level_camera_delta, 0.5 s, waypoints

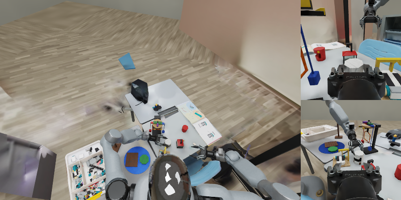R 345 1131 395, -85 43 32, 35 0 94, 73. L 173 1227 510, 95 28 -12, -13 2 -99, 57. Camera 1292, 1 77 64, 100 -1 0

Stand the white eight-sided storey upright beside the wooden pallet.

R500500500500500500501 L500503498499501499459
